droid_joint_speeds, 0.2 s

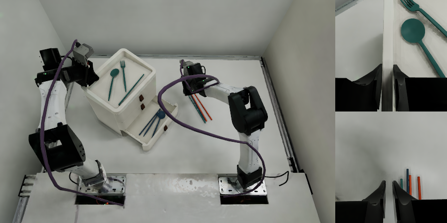R joints 27 119 82 -10 2 5, 468 -73 65, 61 27 -74, 37 -93 -3, 8. L joints 20 85 79 -39 43 34, 392 335 267, 71 -48 -51, -55 -83 1, 16. Camera -182 37 964, 50 -1 -87, 0 -100 2

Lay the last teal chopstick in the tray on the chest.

[-0.05, 0.03, -0.14, 0.14, -0.04, -0.06, 0.90, 0.00, 0.00, 0.00, 0.00, 0.00, 0.00, 1.00]
